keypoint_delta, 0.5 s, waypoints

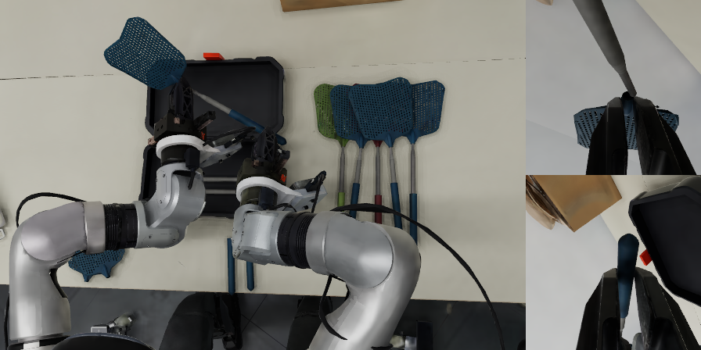R -120 708 226, 2 41 91, -50 79 -35, 12. L -236 657 292, -10 20 97, -75 63 -21, 8. Camera 864, -17 96 23, 98 17 0

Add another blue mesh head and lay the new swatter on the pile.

R500500500494509496506491504 L500505499505498502494508499
